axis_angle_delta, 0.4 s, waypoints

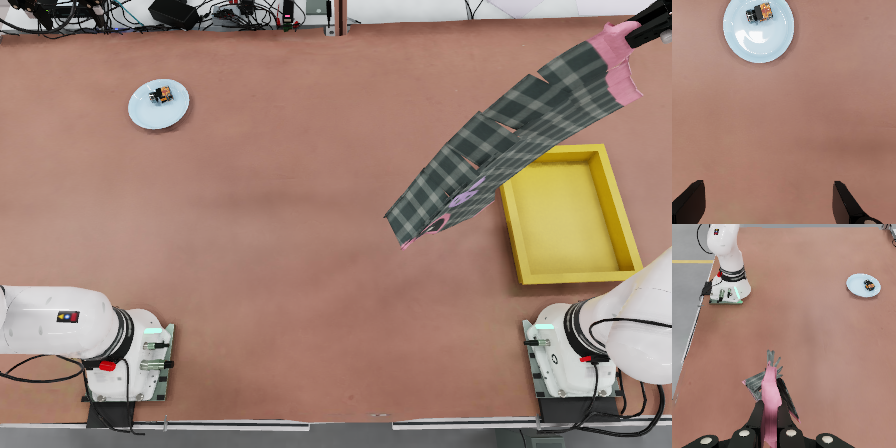R 244 -314 698, -1 66 -75, 100 2 -1, 12. L 507 482 484, -5 1 -100, 6 -100 -1, 89. Camera -97 5 1028, 36 1 -93, -1 -100 -2

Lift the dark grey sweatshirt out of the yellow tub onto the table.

right position: 0.2 0.1 0.1; rotation: 0.32 -0.91 -0.25 0.6; gripper: 0.0
